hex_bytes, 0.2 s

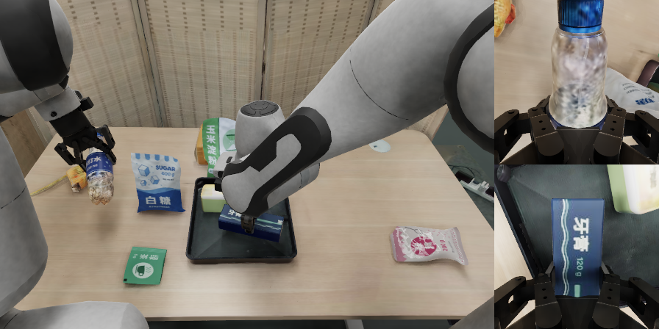R 32 636 465, 0 100 -1, 26 1 97, 47. L -373 577 592, 35 92 -18, 92 -30 27, 56. Camera 722, 2 69 72, 100 -3 0

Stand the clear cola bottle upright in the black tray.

8088088BE7F580780073E78E8876E37DD8508A8761
